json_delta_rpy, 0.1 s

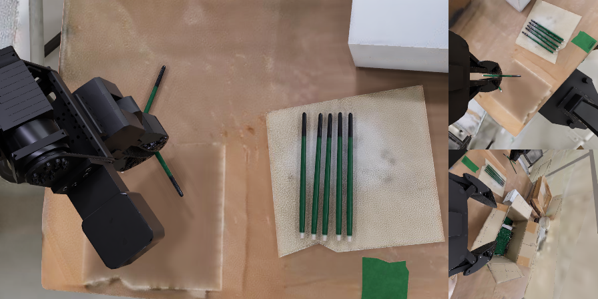R 372 -446 242, 74 30 -60, 38 -93 -1, 92. L 373 83 51, 1 1 -100, -60 80 1, 5. Camera 297 -207 698, 11 30 -95, 3 -95 -30

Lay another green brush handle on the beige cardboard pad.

{"left": {"position": {"x": 1.0, "y": 0.8, "z": 0.0}, "rotation": {"roll": 0.1, "pitch": 0.0, "yaw": 10.9}, "grip": 0.00}}
